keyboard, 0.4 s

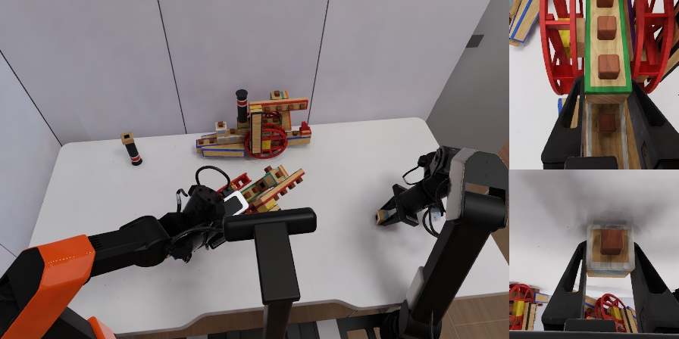R 340 811 481, -51 86 2, -5 -1 -100, 31. L -74 685 420, 28 65 70, 56 48 -67, 31. Camera 830, 0 78 62, 100 0 0

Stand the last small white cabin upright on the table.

R> r21 i1 x31 L> x31
